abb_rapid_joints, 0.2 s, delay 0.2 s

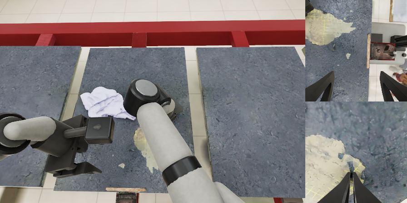R joints -19 -25 -17 -57 -70 77 -63, 513 -3 10, 4 3 -100, 61 -79 0, 4. L joints -46 71 -57 -123 21 30 -56, 366 140 161, -8 -47 -88, -99 -3 11, 63. Camera 268 8 570, 50 3 -87, 1 -100 -3
T_ROB_R: MoveAbsJ [-19.5,-24.7,-17.4,-57.2,-70.3,77.4,-62.7], vmax, fine, tool0;
T_ROB_R: g_MoveTo 4.4;
T_ROB_L: MoveAbsJ [-45.8,70.9,-57.3,-122.7,20.5,29.5,-55.8], vmax, fine, tool0;
T_ROB_L: g_MoveTo 62.6;

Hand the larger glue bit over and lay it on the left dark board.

T_ROB_R: MoveAbsJ [-20.0,-23.5,-19.5,-58.7,-70.0,79.2,-65.1], vmax, fine, tool0;
T_ROB_R: g_MoveTo 0.0;
T_ROB_L: g_MoveTo 62.8;
